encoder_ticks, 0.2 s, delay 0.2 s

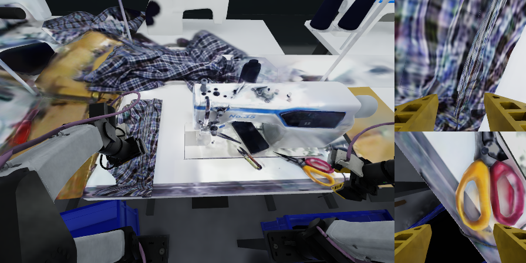R joints -53 86 54 -62 -16 -109, 170 -402 68, 18 22 -96, 83 -56 2, 67. L joints 12 84 48 -41 10 -13, 281 279 54, 26 -13 -96, 36 -91 22, 49. Camera 17 78 577, 57 -4 -82, -4 -100 3
1448,3021,2662,1338,1871,806,67,2181,3001,2596,1583,2165,1906,49

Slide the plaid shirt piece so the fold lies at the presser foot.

1400,3123,2708,1335,1867,716,68,2165,2914,2530,1673,2167,1987,48
